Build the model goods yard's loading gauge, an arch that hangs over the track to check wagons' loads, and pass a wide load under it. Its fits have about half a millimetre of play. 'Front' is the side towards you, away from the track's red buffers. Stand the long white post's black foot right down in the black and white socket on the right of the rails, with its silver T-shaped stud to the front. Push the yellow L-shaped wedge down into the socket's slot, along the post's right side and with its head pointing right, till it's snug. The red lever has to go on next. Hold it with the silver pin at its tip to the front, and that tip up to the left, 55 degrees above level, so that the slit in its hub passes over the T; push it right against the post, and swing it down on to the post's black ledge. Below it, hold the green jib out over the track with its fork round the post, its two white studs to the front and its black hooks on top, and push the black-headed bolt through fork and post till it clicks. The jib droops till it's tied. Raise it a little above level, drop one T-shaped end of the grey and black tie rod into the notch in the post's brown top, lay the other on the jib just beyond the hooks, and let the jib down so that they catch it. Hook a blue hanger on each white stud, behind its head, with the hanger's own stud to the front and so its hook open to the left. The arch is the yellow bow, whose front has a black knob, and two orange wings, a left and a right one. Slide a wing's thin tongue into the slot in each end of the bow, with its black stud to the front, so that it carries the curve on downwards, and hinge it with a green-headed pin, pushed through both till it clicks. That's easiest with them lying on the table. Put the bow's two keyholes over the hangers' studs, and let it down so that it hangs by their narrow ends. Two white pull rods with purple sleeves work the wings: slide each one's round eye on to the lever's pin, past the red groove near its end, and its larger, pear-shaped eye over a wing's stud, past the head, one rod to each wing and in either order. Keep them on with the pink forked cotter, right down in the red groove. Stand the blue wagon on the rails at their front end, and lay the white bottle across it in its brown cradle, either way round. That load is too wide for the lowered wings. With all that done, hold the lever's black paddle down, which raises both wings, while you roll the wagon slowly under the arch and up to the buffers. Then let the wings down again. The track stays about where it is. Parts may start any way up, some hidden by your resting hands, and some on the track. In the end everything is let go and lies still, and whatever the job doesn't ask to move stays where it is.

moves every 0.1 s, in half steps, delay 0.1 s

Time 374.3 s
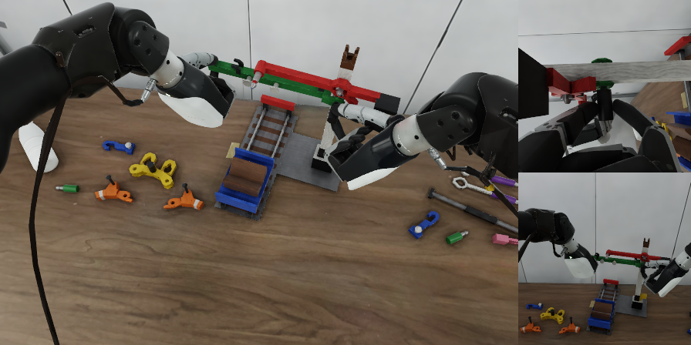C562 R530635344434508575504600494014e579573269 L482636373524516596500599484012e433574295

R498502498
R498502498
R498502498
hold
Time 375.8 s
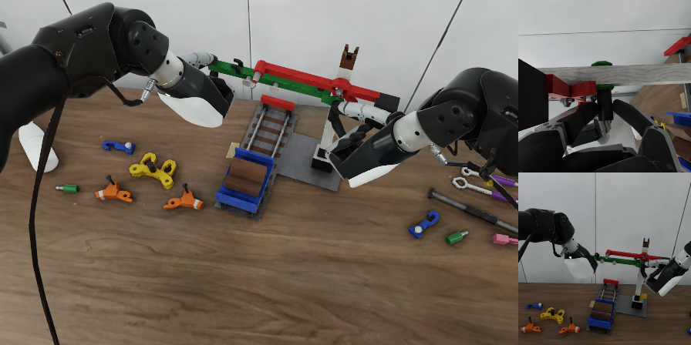C562 R530635344433508574505600493014e580577269 L482636373524516596500599484012e433574295

hold
hold
hold
hold
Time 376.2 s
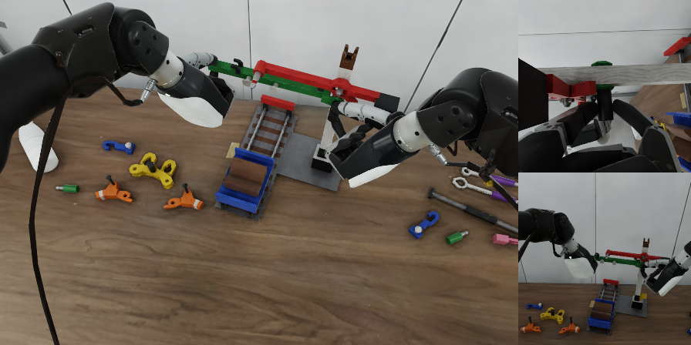C562 R530635344433508574505600493014e580577269 L482636373524516596500599484012e433574295

R501500504
hold
hold
hold
hold
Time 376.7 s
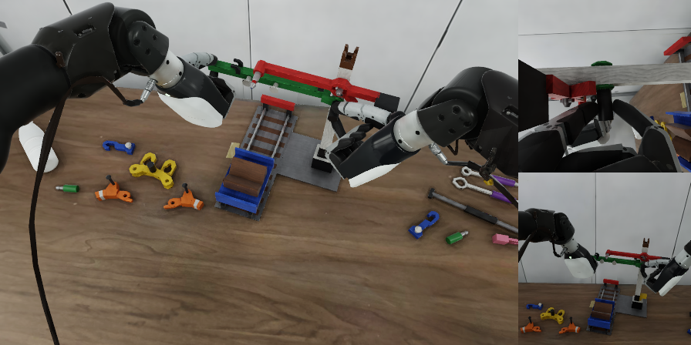C562 R530635345433509574505600493014e580577269 L482636373524516596499599484012e433573295

L500494500501500504491
L500488500501500508491
L500482500503500510491
L502476502506500511491
L502474502506500511491
L502476502504502512491
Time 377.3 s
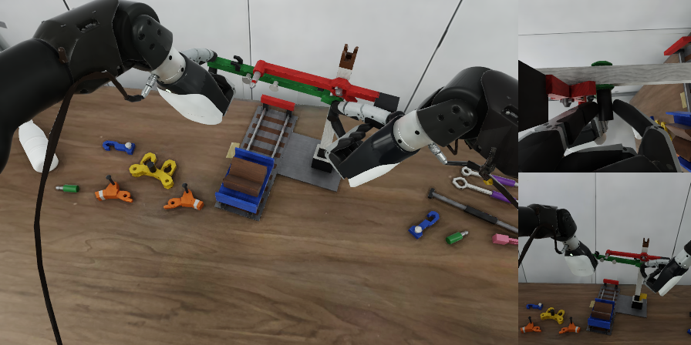C562 R530635345433508574505600493014e580577269 L482633373523516596495599485012e435571295

L504476501504502512491
L504476501506500511491
L504478499505500509491
L504478499503500510491
